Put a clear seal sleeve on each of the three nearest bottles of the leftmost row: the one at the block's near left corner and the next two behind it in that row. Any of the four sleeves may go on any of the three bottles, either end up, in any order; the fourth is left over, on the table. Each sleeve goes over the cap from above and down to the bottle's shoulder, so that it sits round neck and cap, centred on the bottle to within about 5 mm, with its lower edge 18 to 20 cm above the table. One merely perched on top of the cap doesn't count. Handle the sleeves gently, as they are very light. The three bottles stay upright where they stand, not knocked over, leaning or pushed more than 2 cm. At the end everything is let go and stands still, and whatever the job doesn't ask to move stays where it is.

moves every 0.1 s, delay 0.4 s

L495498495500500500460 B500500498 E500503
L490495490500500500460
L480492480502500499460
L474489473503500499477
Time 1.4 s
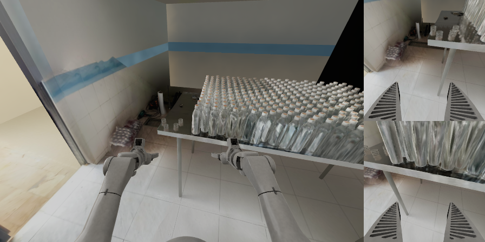C533 R562664410499566575600500501119e554602263 L449664408498564577600502501119e438602262 E500533

L471488468504500500486
L472488468505500499500
L471488467505500499500
L471488467505500499500
L474489470504500499500
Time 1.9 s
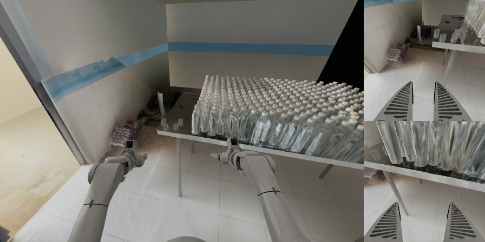C533 R562664410499566575600500501119e554602263 L440659400498561579600501501052e434602253 E500533

L477491473
L485493481
L491496487501501500500
L497499493
L499500497
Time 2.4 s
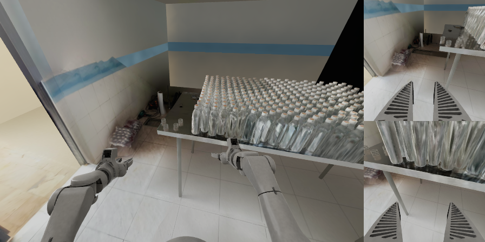C533 R562664410499566575600500501119e554602263 L425652386499554584600499502051e429600233 E500533

hold
hold
B502503494
B505507488
B507510484
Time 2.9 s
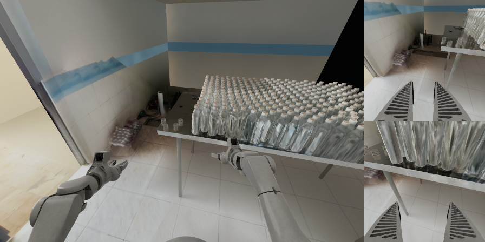C533 R562664410499566575600500501119e553602263 L422650381500554584600499501051e427599228 E500533

B510513481
B511514480
B512514480
B512514480
B512514480
B512515480
B512515480
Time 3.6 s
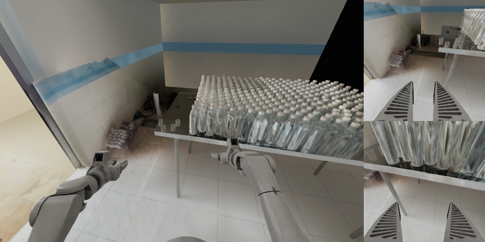C533 R559665407500566575600500500119e550603261 L419651380500553585600499500051e423600226 E500533

B512515480
B512515480
B512515480
B512514480
B512514480
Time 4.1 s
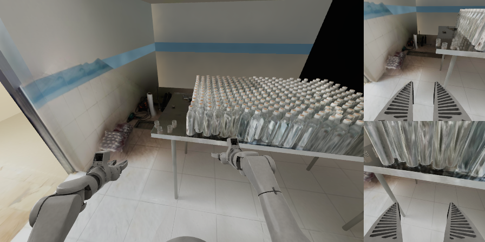C533 R559663408500566575600500499119e549601262 L419649382501553585600499499051e422598228 E500533

B512514480
B512515480
B512515480
B512515480
B512515480
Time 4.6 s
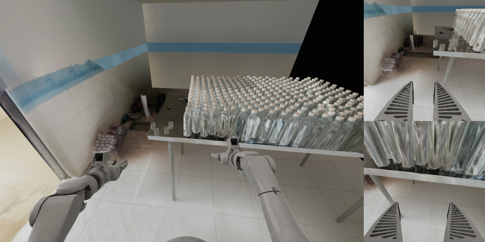C533 R560665407499566575600500501119e552603261 L420651379499553585600499501051e425600225 E500533

B512515480
B512515481
B512515481
B512515480
B511515480
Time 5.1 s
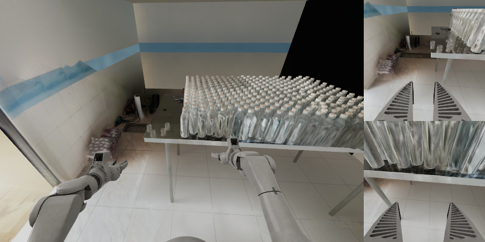C534 R561666408500566575600500500119e552604262 L421652381500553585600499500051e425600227 E500533

B511515480
B511515480
B512515480
B512515480
B512515480
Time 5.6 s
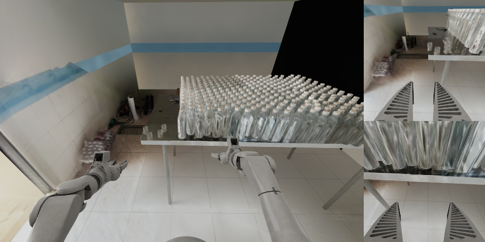C533 R562663410499566575600500501119e554601263 L422649381500553585600499501051e427598227 E500533

B512515480
B512515480
B512515480
B512515480
B511515480
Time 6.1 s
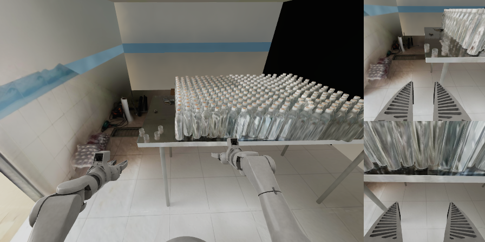C533 R562665406500566575600500499119e551603259 L421651380501553585600499499051e423599226 E500533

B511515480
B511515480
B511515480
B512515480
B512515480
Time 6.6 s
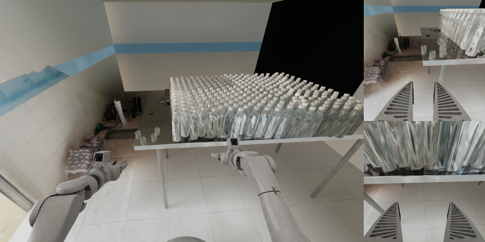C533 R560664409500566575600500500119e551601262 L420650382501553585600499500051e423598228 E500533

B512515480
B512515480
B511515480
B511515480
B511515480
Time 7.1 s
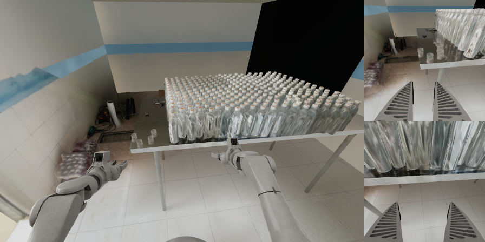C532 R562662406499566575600500501119e554600259 L422648377500553585600499501051e428597223 E500533

B511515480
B512515480
B512515480
B512515480
B511515480
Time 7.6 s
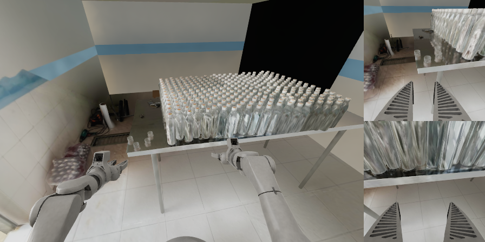C533 R563669408500566575600500500119e554606261 L423654381501553585600499500051e426603227 E500533

B511515480
B511515481
B511515481
B511515480
B511515480
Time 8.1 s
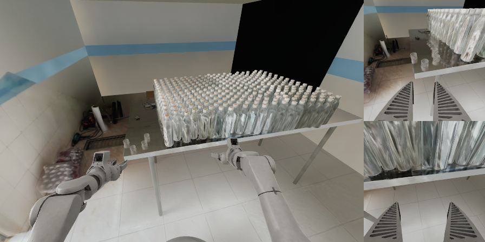C533 R560663410499566575600500500119e551600264 L420648383500553585600499501051e424597229 E500533

B511515480
B511515480
B511515480
B509512486
B506509491
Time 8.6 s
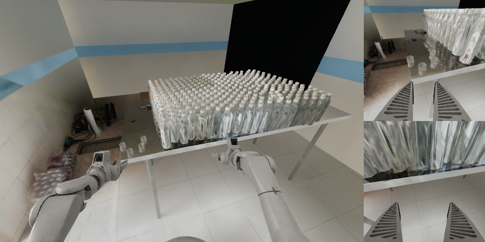C533 R559666412500566575600500500119e550603265 L418652384500553585600499500051e423600230 E500533

B504506496
hold
hold
hold
hold
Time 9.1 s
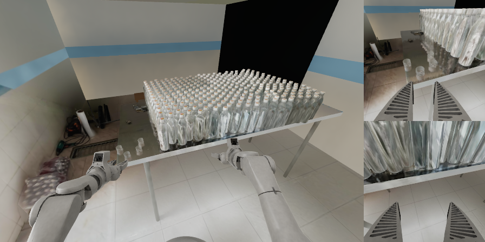C533 R560663409500566575600500500119e551600262 L420649382500553585600499500051e424597228 E500533

L500501506
L499503512500498500500
L498505527503492500500
L496506537505486500500
L499506537506486500500
L500506534505489500500
L500507523503494500500
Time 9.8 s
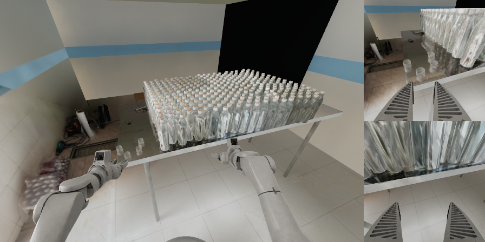C533 R560663409500566575600500500119e551600262 L419650385498553585600499503051e425598230 E500533

L500505515
L500503506
L500500503
hold
hold
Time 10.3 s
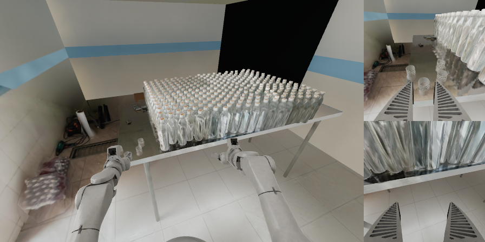C533 R560663409500566575600500500119e551600262 L418653399483547587598499520051e436602242 E500533

L499504505
L498509510
L497513516
L495516521
L495513520500500500495
L496509518500500500495
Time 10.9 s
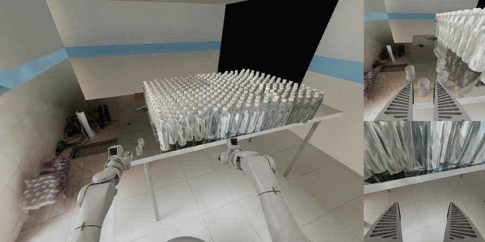C533 R560663409500566575600500500119e551600262 L418655401482547587598499521051e436602245 E500533

L497505512
L497502508
L498500504500500501495
L499499502500500501495
L499500501500500500495
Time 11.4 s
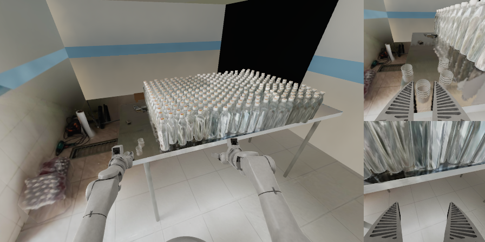C533 R560663409500566575600500500119e551600262 L417662409482547587598499521046e435602253 E500533

L500500501500500500495
L500500501500500500495
L500500501500500500495
L500500500500500500495
L500500500500500500495
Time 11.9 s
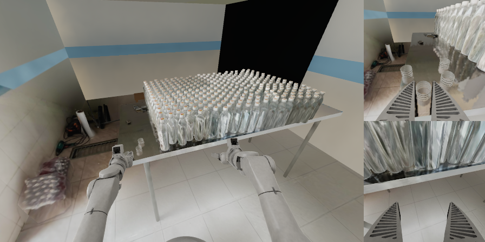C533 R560663409500566575600500500119e551600262 L416662410482547587598499521039e434601255 E500533

L500500500500500500509
hold
hold
hold
L500492500
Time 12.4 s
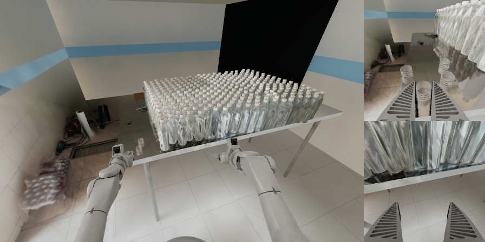C533 R560663409500566575600500500119e551600262 L416662411482547587598499521037e434601255 E500533

L500484500
L503466500
L506452500
L515443502500504500500
L522442504500508500500
L529441507501512500500
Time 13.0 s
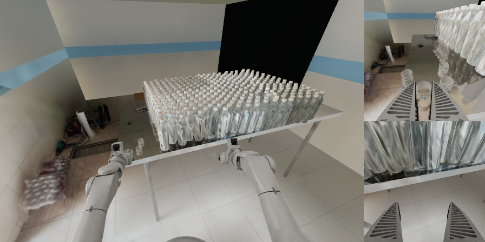C533 R560663409500566575600500500119e551600262 L416657411482547587598499521037e434601255 E500533

L534442509501514500500
L539446510500515500500
L542448511500515500500
L546453513501514500500
L550457514501513500500
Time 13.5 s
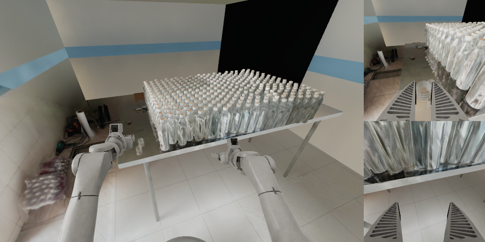C533 R560663409500566575600500500119e551600262 L426629413493547588600499508037e431600258 E500533

L554467515500509500500
L556474516500505500500
L549486514
L541494512
L528500507
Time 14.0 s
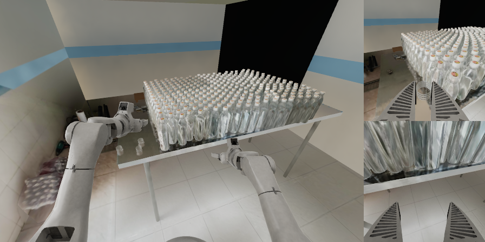C533 R560663409500566575600500500119e551600262 L449607418514547587599499484037e425595272 E500533

L519501505
L508501503
L504500501
hold
hold
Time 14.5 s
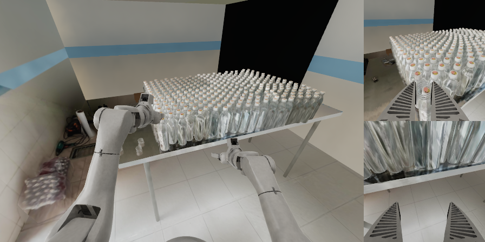C533 R560663409500566575600500500119e551600262 L470602424517547587598499481037e434593282 E500533

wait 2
L500501501
L501501503
L501500504
L501500504
L501501504
L502501504
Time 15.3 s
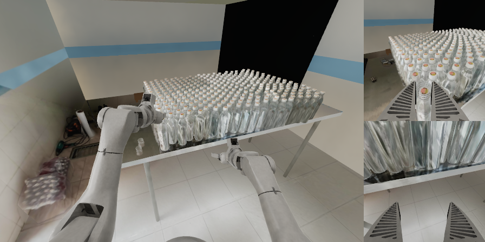C533 R560663409500566575600500500119e551600262 L471602424517547587598499481037e436593283 E500533

L502501504
L501502504
L501503503
L501503502
L500504501
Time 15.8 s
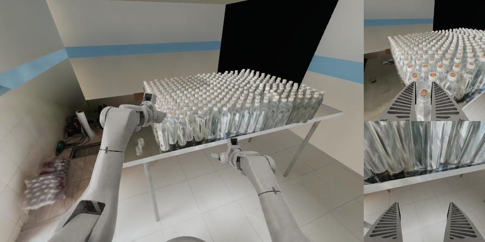C533 R560663409500566575600500500119e551600262 L472603426517547587598499481037e436592284 E500533

L500504501
L500505500
L500506499
L500506499
L499506499
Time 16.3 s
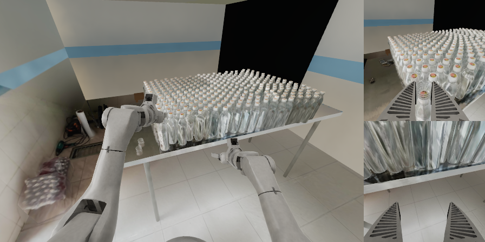C533 R560663409500566575600500500119e551600262 L472604428517546587598499481037e436592285 E500533

L499506499
L500507499
L500508499
L500508499
L499506499
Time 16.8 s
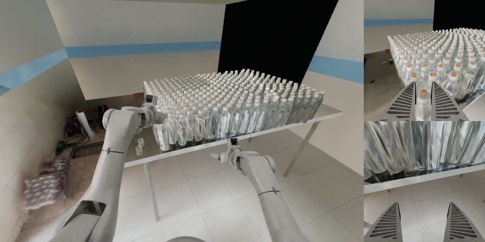C533 R560663409500566575600500500119e551600262 L472605428517546587598499481037e436592284 E500533

L499505499
L499506499
L500507499
L500508499
L500506499
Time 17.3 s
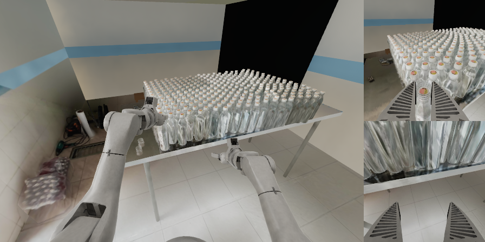C533 R560663409500566575600500500119e551600262 L472607428517546587598499481037e436593283 E500533

L499506499
L499506499
L500505499
L500505499
L500506499
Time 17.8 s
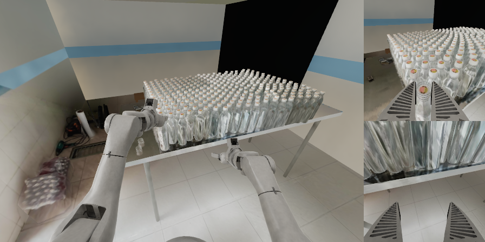C533 R560663409500566575600500500119e551600262 L472609428517546587598499481037e436593282 E500533

L500508499
L500508499
L499507499
L499507499
L500507499500500500515
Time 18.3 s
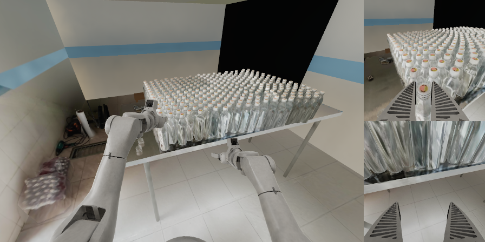C533 R560663409500566575600500500119e551600262 L472611428517546587598499481037e436593281 E500533

L500508498500500500515
L500506498500500500509e494500498
L500504499e494499500
L499503499
L501502499
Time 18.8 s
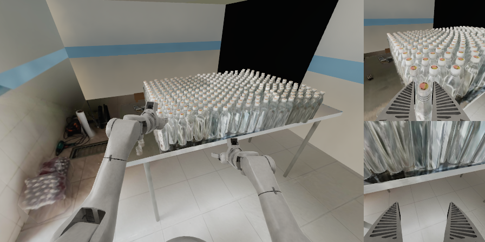C533 R560663409500566575600500500119e551600262 L472613428517546587598499481047e436594280 E500533

L501502499
L501502499
hold
hold
hold
hold
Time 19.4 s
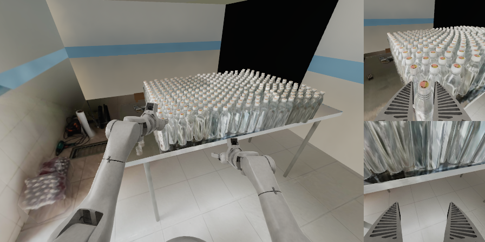C533 R560663409500566575600500500119e551600262 L472614428517546587598499482051e434594280 E500533

L500492498
L499485497
L489472492
L480464487
L467473483500498500500
L458485480
L452508478499495501500
L448525479497492501500
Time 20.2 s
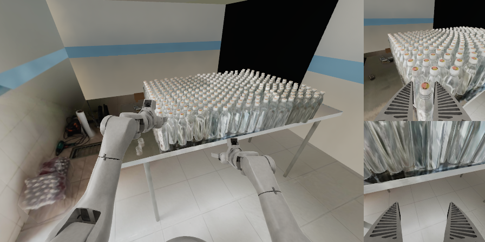C533 R560663409500566575600500500119e551600262 L470608425517546587598499481051e433594280 E500533

L452540482496490501500
L456547486496489501500
L466557489496489500500
L472561492497489500500
L482563495497491500500
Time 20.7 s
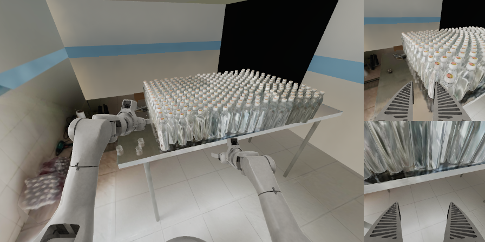C533 R560663409500566575600500500119e551600262 L448608416509548587599499490051e427595271 E500533

L487563497497492500500
L493553500498495500500
L499544501
L499529502
L499519501
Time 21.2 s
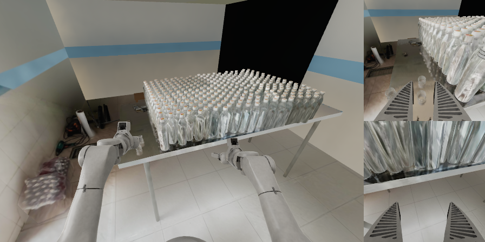C533 R560663409500566575600500500119e551600262 L433636412494552585600499508051e431600261 E500533

L499508501
hold
hold
hold
hold
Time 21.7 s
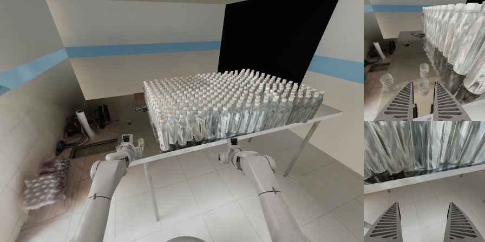C533 R560663409500566575600500500119e551600262 L432653413492554584599499511051e433601259 E500533

hold
L500504505
L499509509
L498514515
L497517520
L497514519500500500495
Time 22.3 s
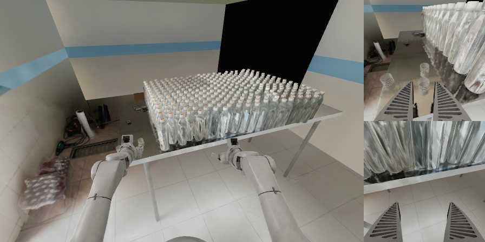C533 R560663409500566575600500500119e551600262 L432654413491554584599499511051e433600260 E500533

L498510517500500500495
L498506512500500500495
L498503508
L498500504501500500495
L499499502501500500495
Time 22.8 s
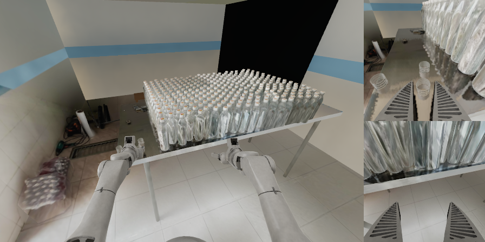C533 R560663409500566575600500500119e551600262 L431661420492554584599499511048e433599267 E500533

L499500500500500500495
L499501499499500500495
L499501499499500500495
L499501499500500500495
L499501499500500500495
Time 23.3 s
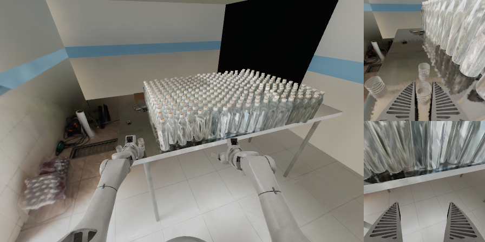C533 R560663409500566575600500500119e551600262 L431662423492553584599499511040e433598270 E500533

L499501499500500500495
L499501499500500500509
hold
hold
hold
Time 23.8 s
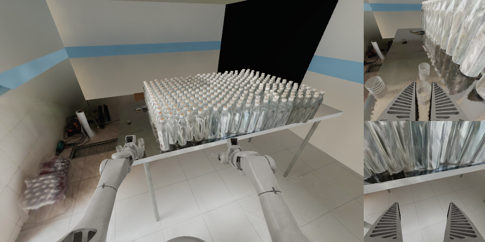C533 R560663409500566575600500500119e551600262 L431662423492553584599499510037e433598270 E500533

L500492500
L500483500
L501461502
L502446502
L507435506500504500500
L512431510501507500500
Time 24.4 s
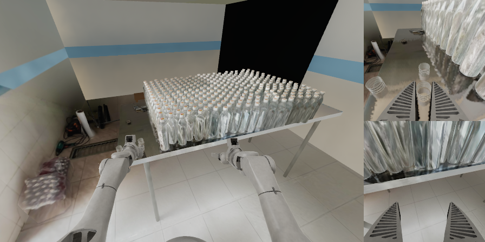C533 R560663409500566575600500500119e551600262 L431660423492554584599499510037e432598270 E500533

L517429514501510500500
L522432517501511500500
L526434522501511501500
L532438525501511501500
L540448529502508500500
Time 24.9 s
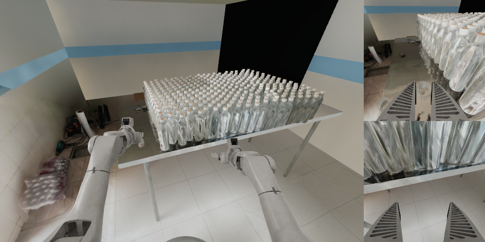C533 R560663409500566575600500500119e551600262 L435634425498555584600499503037e430595275 E500533

L546459532501505500500
L547476527
L540486523
L530494515
L520496510
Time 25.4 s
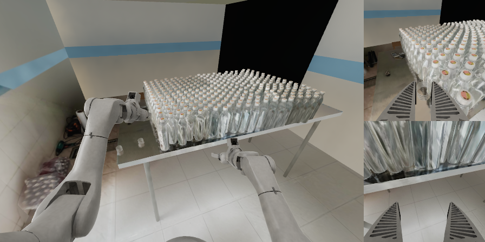C533 R560663409500566575600500500119e551600262 L452607435512554583599499486037e426584292 E500533

L509497505
L503497503
L500497502
L500497502
L500497502
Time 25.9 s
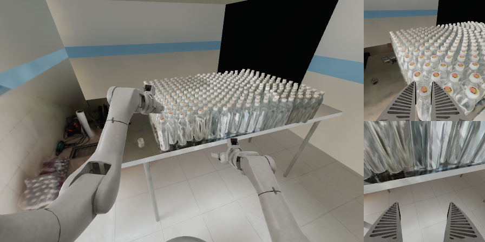C533 R560663409500566575600500500119e551600262 L467604443514555583599499485037e435579301 E500533

L500497502
L500498501
hold
hold
L500499502
L500500504
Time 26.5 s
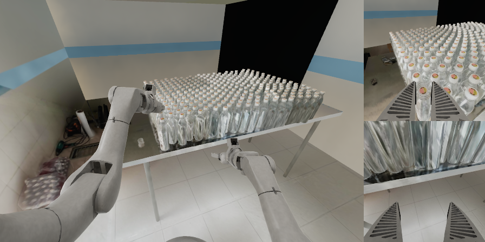C533 R560663409500566575600500500119e551600262 L467603443513554583599499485037e436579302 E500533

L500501504
L500501504
L500501504
L500501504
L500503503
L501504502
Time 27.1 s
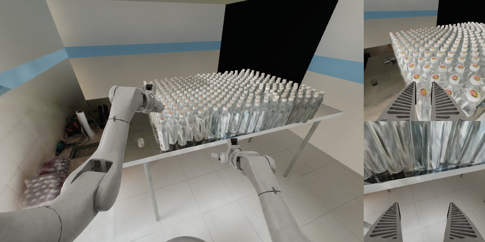C533 R560663409500566575600500500119e551600262 L467603445513554583599499485037e436578302 E500533

L501504500
L500504499
L500505499
L501506499
L501507499
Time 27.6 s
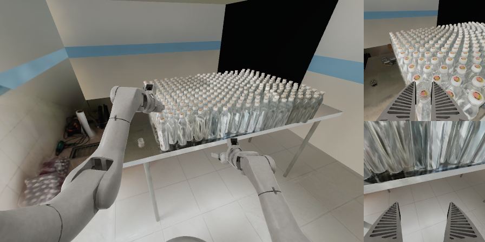C533 R560663409500566575600500500119e551600262 L467604446513554583599499485037e436578303 E500533

L500507499
L500507499
L501508498
L501506498
L500506498
